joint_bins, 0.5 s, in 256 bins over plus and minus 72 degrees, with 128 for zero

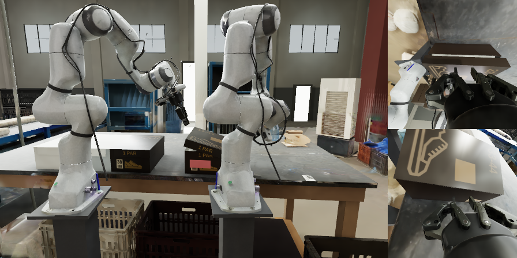R joints 1 -1 -34 -158 65 126 3, 357 -358 105, 33 68 -66, 94 -16 31, 44. L joints 2 3 -43 -128 -30 137 78, 391 -111 228, -11 -39 -91, 99 -16 -6, 44. Camera -883 -130 437, 98 -2 -19, -2 -100 0

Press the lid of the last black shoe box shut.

129 136 134 130 138 134 125 126 114 151 131 137 155 143 103 128
